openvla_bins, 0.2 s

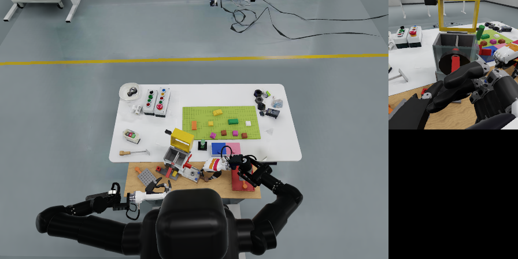R 69 272 1138, -38 88 29, -89 -43 15, 27, tips -71 112 181, -80 169 200, -69 120 145, -87 120 134, -108 124 126. L -147 251 1007, 32 -57 76, 94 31 -16, 33, tips -1 139 171, 4 196 183, 17 143 132, 32 153 122, 53 161 116. Camera 1193, 0 -45 -89

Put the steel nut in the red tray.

111 124 127 130 149 154 89 128 128 128 128 128 128 128 128 128 128 128 128 128 128 128 128 128 128 128 128 128 99 128 128 128 128 128 128 128 128 128 128 128 128 128 128 128
